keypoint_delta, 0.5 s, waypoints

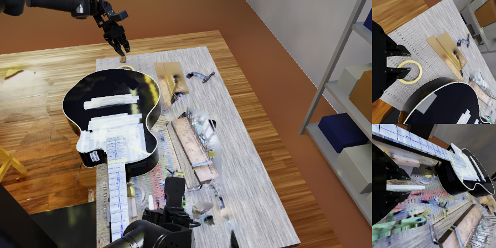R -101 823 386, -40 71 58, 91 39 15, 29. L -289 756 1155, 42 87 -27, -54 0 -84, 30. Camera 855, 0 74 68, 100 0 0

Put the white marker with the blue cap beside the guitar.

R493421503516514502528504505 L500500499497501498501501506
